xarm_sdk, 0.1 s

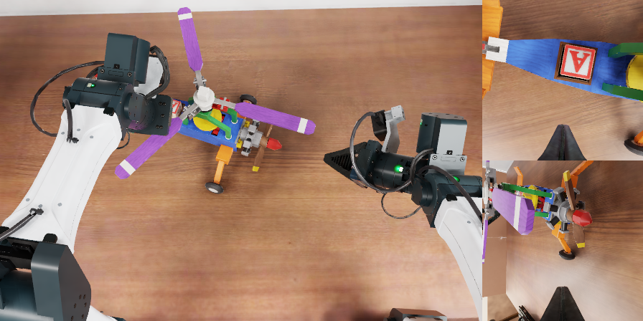R 301 -140 173, 42 76 -49, 0 -54 -84, 0. L 397 177 165, 38 -7 -92, -17 -98 0, 0. Camera 24 20 904, 36 0 -93, -3 -100 -1
right.set_servo_cartesian([301.4, -140.3, 172.9, -120.4, -13.1, -21.3])
right.set_gripper_position(0)
left.set_servo_cartesian([396.9, 176.7, 165.2, -179.9, -22.6, -10.0])
left.set_gripper_position(0)

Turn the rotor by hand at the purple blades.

right.set_servo_cartesian([301.3, -140.3, 173.0, -120.4, -13.0, -21.3])
left.set_servo_cartesian([366.2, 161.5, 182.4, -179.8, -25.1, -13.2])
